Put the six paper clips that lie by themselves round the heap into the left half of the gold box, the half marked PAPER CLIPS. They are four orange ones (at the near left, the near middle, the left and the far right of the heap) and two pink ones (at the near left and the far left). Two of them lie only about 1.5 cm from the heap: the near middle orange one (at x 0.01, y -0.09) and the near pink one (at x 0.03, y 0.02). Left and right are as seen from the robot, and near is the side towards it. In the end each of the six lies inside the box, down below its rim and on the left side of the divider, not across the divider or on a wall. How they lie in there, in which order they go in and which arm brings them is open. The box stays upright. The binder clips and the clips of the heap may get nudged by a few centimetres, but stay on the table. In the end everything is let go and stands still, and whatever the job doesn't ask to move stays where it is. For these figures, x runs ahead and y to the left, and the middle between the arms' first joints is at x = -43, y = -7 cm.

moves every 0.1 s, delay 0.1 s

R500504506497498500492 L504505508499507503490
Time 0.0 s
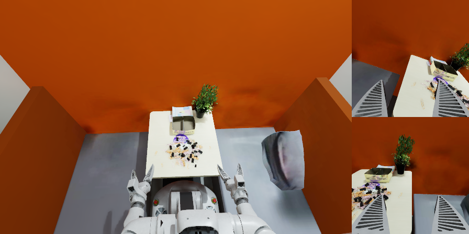C552 R576766365497535594600498504119e561730204 L445767361496535594594469515119e463728200

R499509513494496499492 L507509516498514506490
R498508518493494499486 L512509523498518506485e443540527
R497506519494494500492 L513508524498518506491e437536532
R498505520494494500487 L513509524498519507485
R498506520494494499491 L512509523498519507490
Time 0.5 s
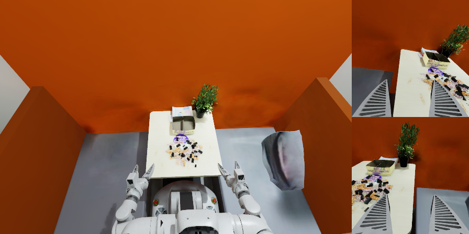C552 R576773372490547587599498513097e568747219 L449772370518541590597480490094e443740211

R497506522494495499485 L511509523498518507486
R497508522493495499490 L510509523498518507491
R497510524493496499484 L509510522498518507486
R497510525494497499490 L508510522498518507491
R494511525494498500485 L508511522498518508487
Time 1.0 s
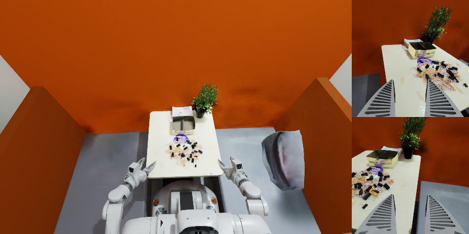C552 R574778382484558580598499520070e581763244 L454778380539548578591489460069e418745231

R497514524493500499491e566497547 L508511522497518508492
R501515524493503498486e559495548 L505511523498517508488
R501518527493504497492e543497550 L504510524499517508493
R500518529494506497488e521501547 L504511524499517508489
R498517529496507498493e501505541 L502510524498517509493
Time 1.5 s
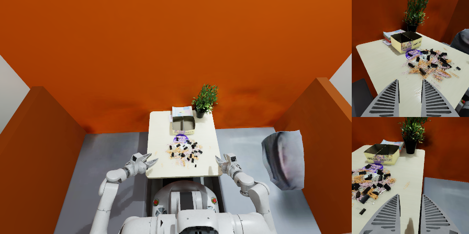C552 R570787391486565575598500518047e593765260 L460786389556557560575496434050e400738256

R496511527499508499490 L501509525499517509490
R491511523500508501494 L500508527499517509494
R491511520501509501492e487504511 L500508528499517508490
R491511518501510501495e489503507 L498504530500516508494
R492511517501510500492 L499502531501516508491
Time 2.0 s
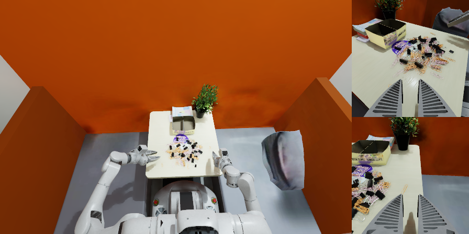C552 R566794401498566575600500503032e587768270 L464795397564568536551498414033e393727284

R492510518501510500495 L500502532501516507494
R491509516501508501488 L501499532501515506485
R492508514501507501490 L502497529502512505489e512482547
R495507511501506500500e471502504 L504496524502510504495e510481538
R497503507500504500500e473502501 L499492518502505502500
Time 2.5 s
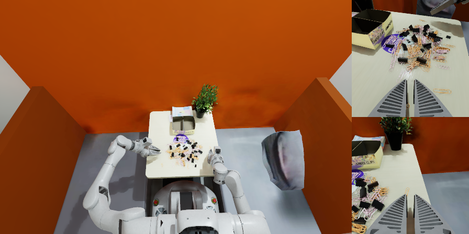C552 R564798408510564576599499488016e578769273 L466801406563575518528500404015e397721307

R491504503500502502500 L500494515501504502500
R494504505500502501500 L501503508500505502500
R496504505500503500500e479500501 L503501509500505502500e507486521
R497503505e475499500 L502501508500505502500e506483519
R491504503500501501500 L498494513501504501500
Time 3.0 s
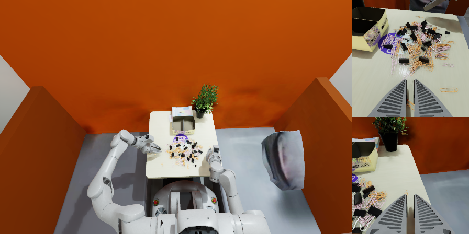C552 R562800410513564576599499484016e568769273 L466802410562578512520500402015e401716317

R493505502500502501500 L500496510501504501500
R495504503 L502501507500504502500
R498503503e483498500 L501501506500503501500e506487514
R499501502e484498500 L501500504e502487509
R496502499 L497493507
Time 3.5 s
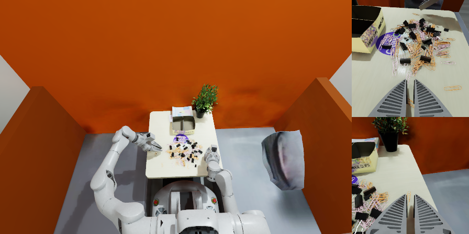C552 R560801411513564576598500483016e563769273 L467803412561579508514500401015e404712323

L498496504
hold
Le499485504
Le499471509
L495491507e499463511
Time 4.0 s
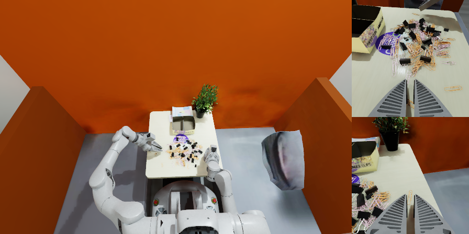C552 R560801411513564576598500483016e561769273 L468806410561579506513498401015e405706326

L495486512503499500500e502462512
L496485513503500500500e506463514
L497484514504500500500e510464515
L500484514504500500500e514465515
L502483514504500500500e518467516
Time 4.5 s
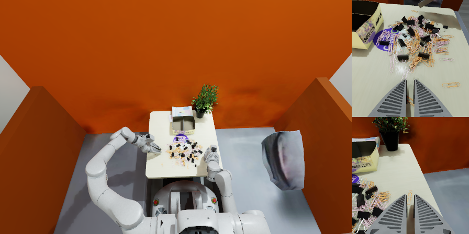C552 R560801411513564575598500483016e561769273 L466806409561579507514497401015e408692333

L503483515504500500500e522470517
L503484514503500499500
L504486512503501499500
L502495504
hold
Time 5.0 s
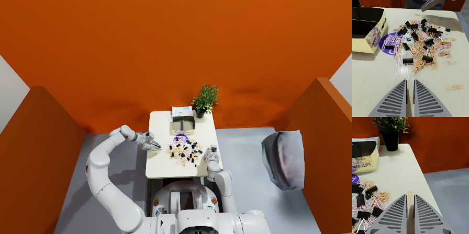C552 R560801411513564575598500483016e561769273 L467802413561579509514500401015e414684338

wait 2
R501503507 L506501502
R502505513 L512504503500499500500
R503506518e494499513 L515506504
R504505519e493498514 L516508502500498500500
R500506514 L514509501
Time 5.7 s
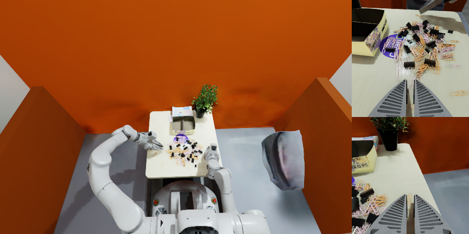C552 R561804417513564575599500483016e560769276 L471804415561579511516501401015e415684339

R501506510 L511509499
R501504505 L505507499
R500503501 L500505499
R499503499 L496504500
R498504497 L495504500
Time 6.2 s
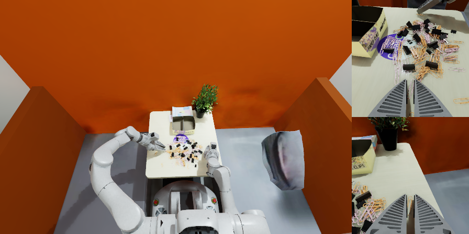C552 R561806419514564575598500482016e560768278 L473807415561579511516501401015e416685340

R497504496e495499495 L495504499
R497503496e494499495 L495503499
R495502496 L495503499
R497502496 L494503499
R497501497500501500490 L495503498500500500490
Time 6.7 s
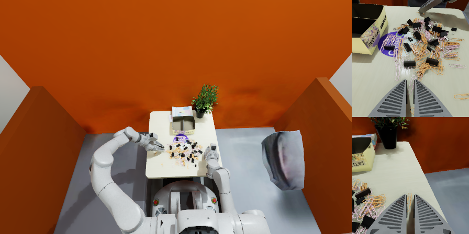C552 R561807417514564575598500482016e559768275 L471808415561579511516501401015e416687339

R497501497500501500490 L496502498500500500490
R498501498 L496502499
R498501498 L496502499
R498497498 L498498499
R498493499 L500493499
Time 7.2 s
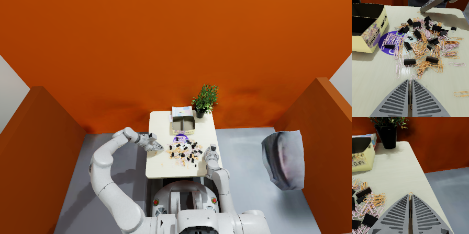C552 R561807416514564575598500481005e558768275 L470807415561578511516501401005e415686339

R498481500 L499482499500501501506
R498471501 L498474499
R499479502 L498481501
R498492502 L498493500
R499498501 L497501498
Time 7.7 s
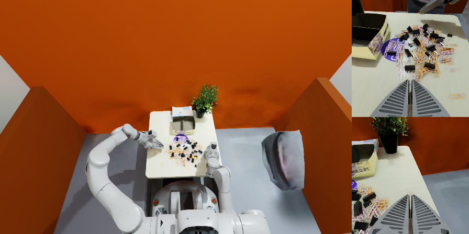C552 R560800416514564575598500481005e555767277 L471799415561578511516501401005e414681337

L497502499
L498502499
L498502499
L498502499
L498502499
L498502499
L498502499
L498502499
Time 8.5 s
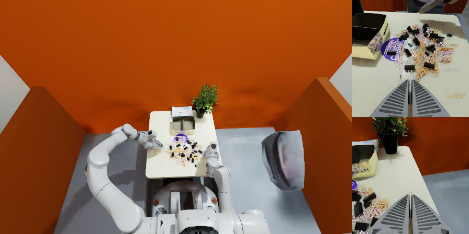C552 R560799416514564575598500481005e554767279 L470799414561579510516501401005e414681337

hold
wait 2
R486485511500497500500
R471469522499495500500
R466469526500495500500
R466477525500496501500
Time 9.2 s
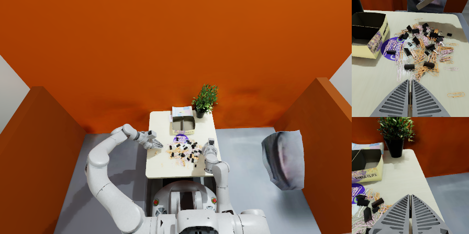C552 R552791422511565575599500486002e550765285 L470800414561579510515501401005e414681337

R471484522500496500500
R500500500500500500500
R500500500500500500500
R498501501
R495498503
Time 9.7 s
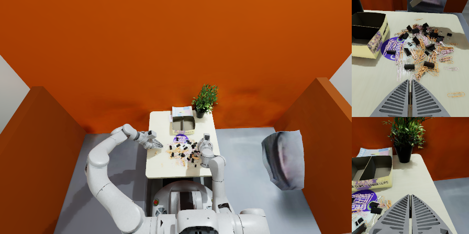C552 R547788426509565576599500488002e549763292 L470800414561579510515501401005e414681337

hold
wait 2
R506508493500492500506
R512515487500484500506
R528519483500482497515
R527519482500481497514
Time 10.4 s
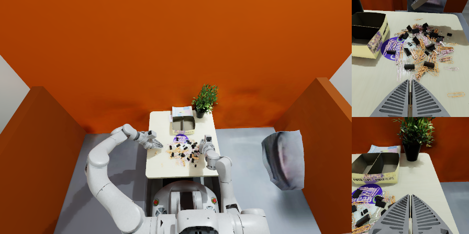C552 R548792422494565576600502507009e565766290 L470800414561579510515501401005e414681337

R519511489500489498508e566499486
R518510490500491498500e564491486
R516511490501489499500
R518513489500489498500
R514509493500494498500
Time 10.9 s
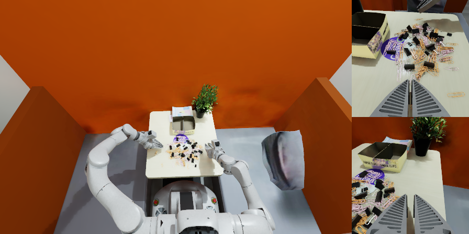C552 R554797416478565573596501529015e596764284 L470800414561579510515501401005e414681337

R511507495500495499500e531486491
R508506495500494500500e532484491
R509507495500494499500
R506506494500495499500
R507505496500496499500
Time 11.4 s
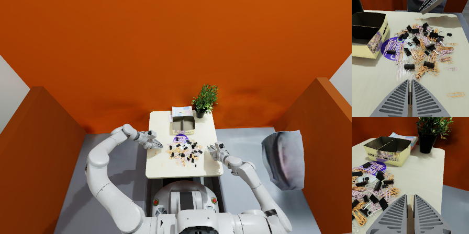C552 R557800414471565571593500538015e610758281 L470800414561579510515501401005e414681337

R507504497500497500500
R507503497501497500500
R506504497501496500500
R505503498
R504501500
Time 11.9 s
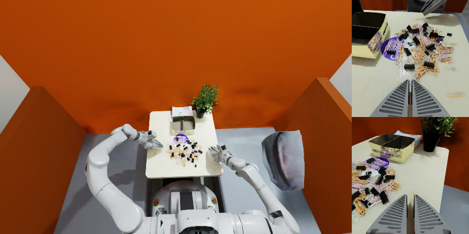C552 R559802412467564569590500543015e615754278 L470800414561579510515501401005e414681337

hold
hold
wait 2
R500502506500501500500
R498504513500502500500
R495505516500503500500
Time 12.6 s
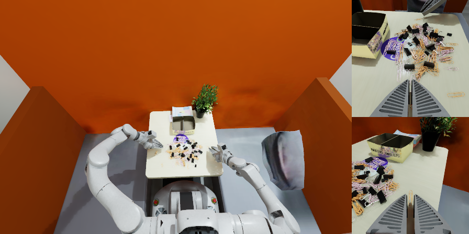C552 R559803414468564569591500542015e614755280 L470800414561579510515501401005e414681337

R495504517
R495505513
R497506510
R498505504
R498503500
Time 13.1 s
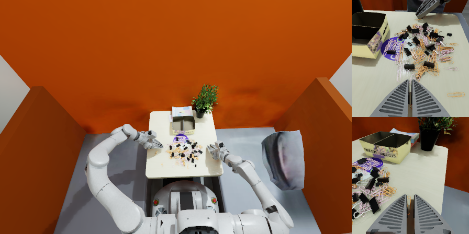C552 R558806420470564570592499540015e611756284 L470800414561579510515501401005e414681337

R499503497
R500505495
R500504495
R501502496
R501501496
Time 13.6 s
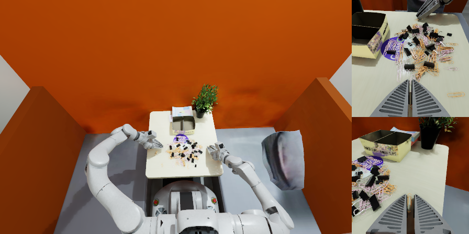C552 R558807418469564570592500540015e611757282 L470800414561579510515501401005e414681337

R501501496
R500501496500500500490
R500501497500500500490
R501501497
R501501497
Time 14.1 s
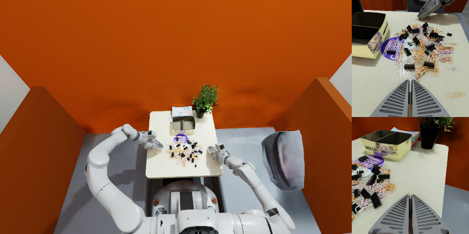C552 R559807417469564570592500540004e612756281 L470800414561579510515501401005e414681337

R500497498
R500493500
R500481500
R500471501
R499480501
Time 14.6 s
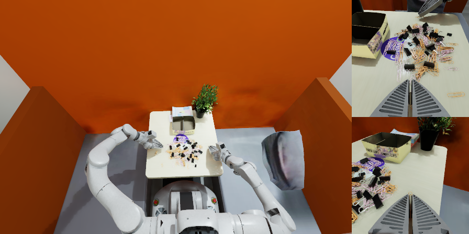C552 R559801417469564570592500540004e612756281 L470800414561579510515501401005e414681337

R498493500
R498499499
R498499499
hold
hold
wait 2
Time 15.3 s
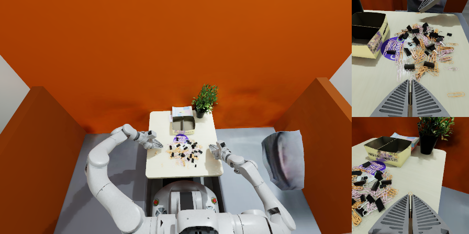C552 R559799416469564570592500540004e609757286 L470800414561579510515501401005e414681337

hold
R486484511499503500500
R472469522499506500500
R463466526501505500500
R465473525501504501500e467504540
R467480523500504501500e472499536
R483486518501503500500
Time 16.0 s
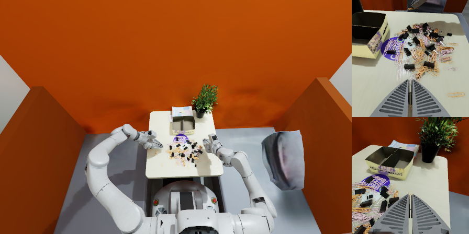C552 R545789426477566572595500531004e595760300 L470800414561579510515501401005e414681337

R479491517500503500500
R475496519499504500500
R465494522500504501500e476494526
R477495515e492493518
R483493518500504500500
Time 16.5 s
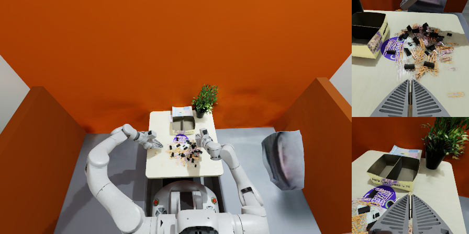C552 R533786434481566573597500525004e582759311 L470800414561579510515501401005e414681337

R477496521500504500500
R465495523500504501500
R479495517500503501500
R477495516500503501500
R475497520500505500500
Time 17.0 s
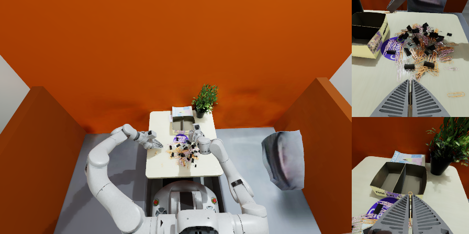C552 R523785442486566573598500519004e571755318 L470800414561579510515501401005e414681337

R467495523500505500500
R478494516
R478494516500503500500
R476497520500504500500e463484510
R467495523500504500500e456479511
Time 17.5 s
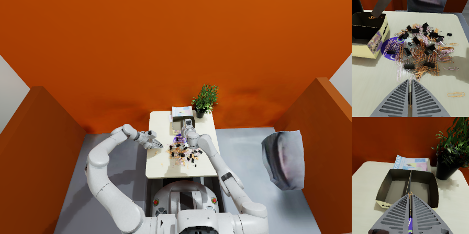C552 R512783452493567574599499511004e558749324 L470800414561579510515501401005e414681337

R472497512
R478505514500502501500
R483515520
R482517520500502500500
R491508513e483488503
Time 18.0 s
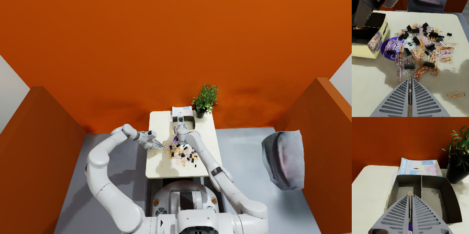C552 R502789460495568574600500507004e547742327 L470800414561579510515501401005e414681337

R495509509e488494499
R495515505
R498517505
R499512506
R499509505
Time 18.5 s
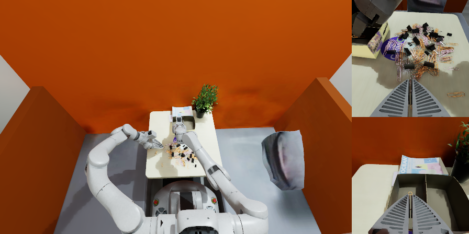C552 R500794463496568574600500506004e543739328 L470800414561579510515501401005e414681337

R499507504
R499505504
R499505503
R499505503
R499505503
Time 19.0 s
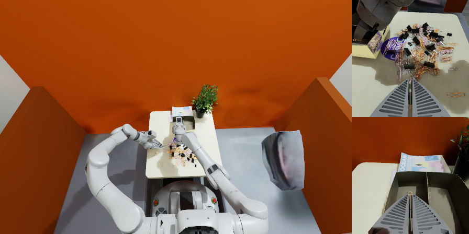C552 R500798464496568573600500506004e543739329 L470800414561579510515501401005e414681337

R499504503
R499502502
hold
hold
hold
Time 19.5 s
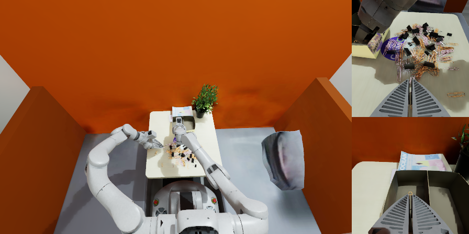C552 R500799465496568574600500506004e542738329 L470800414561579510515501401005e414681337

hold
hold
hold
R500500501500500500513
R500500501500500500513
R500499500500500500509
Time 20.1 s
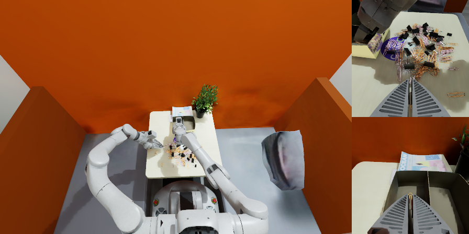C552 R500799465496567574600500506014e542738329 L470800414561579510515501401004e413681337

hold
hold
hold
R500486494 L504493506500494499500
R500473488 L508487511500488499500
R500470487 L509483512500487499500
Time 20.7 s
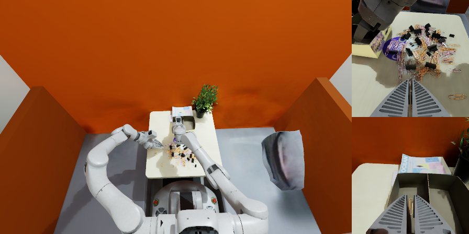C552 R500792463496567574600499506015e543739328 L471798416560578515523501403004e412679336

R507475483 L509483513500487499500
R513476479501500501500 L510484515501486499500
R514481480 L510485513501488500500
R521493479501499500505e504519482 L510486512500489499500
R527500477501499500505e508523478 L511487513500488499500
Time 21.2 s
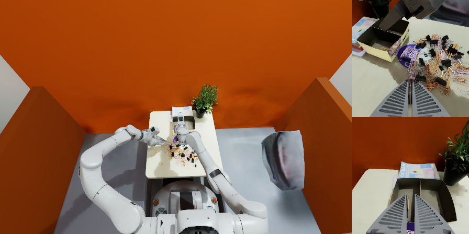C552 R506780455495565576600500507017e546746323 L475792423556578529545501410004e409673332

R528505473501499500500 L511489513500488499500
R519505483 L508492507500493500500
R522505484500499500505 L507493508501493500500
R527502480501499500505 L510492512501490499500
R533503477502499500500e513519476 L513492514500488499500
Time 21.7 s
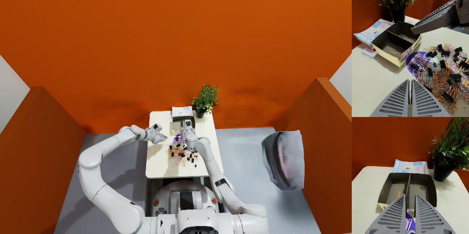C552 R517780446493563577600500509022e551754315 L479788429550577540560502420004e409671332

R521505484e504511483 L509496507500493499500
R519505482 L509498506500493500500
R524502480501499500500 L510497511500489499500
R530502476 L514496512500489499500
R521504484 L510500506499494500500
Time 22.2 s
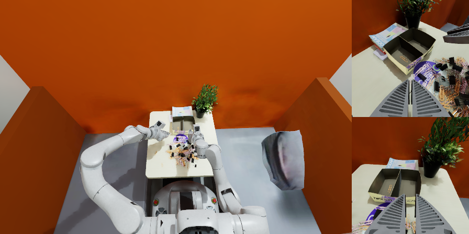C552 R530780437492561579600500510022e558761306 L482786436542576549574502433004e411671334

R520503484501499500514 L510500506500493500500
R524501480502498500514 L510498512500489499500
R532502476502498500509 L514498512500489499500
R520504484 L511499507500494500500
R521504483 L510499508500493499500
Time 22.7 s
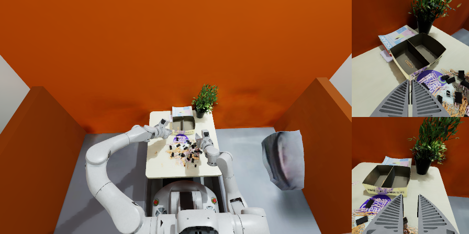C552 R541780429490559580599500512035e569765297 L487785441535576555583502444004e416672337

R524501479501499500500 L511497513500489499500
R530501476502499499500e540505472 L514498515500488499500
R519503484e534502482 L511499509500493499500
R524502485501500499500 L510499509501493499500
R528500481502499500500 L511498513501489499500
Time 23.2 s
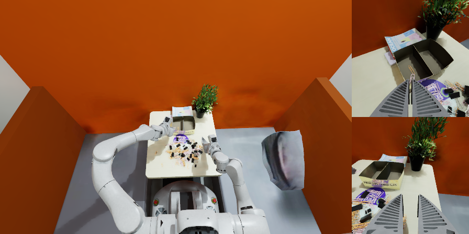C552 R551779421489557582599500514035e583767288 L490784447525575561591502459004e421673341

R531501476 L515497514500488499500
R518504483e536493477 L511499508500493499500
R517503483501499500500e540489474 L511499509500493499500
R528501481502499499500 L511499513500490499500
R532502476502499499500 L515498515501488499500
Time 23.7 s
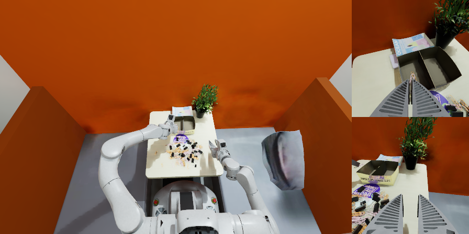C552 R564778413487554583599500516035e598764276 L494783453515575565597501476004e429676345

R518504483 L511500508500493499500
R505505491 L511512511500494499500
R501501498e509495498 L509520518500492499500
Re510495500 L512522515500493499500
R503501500 L509520509500497500500
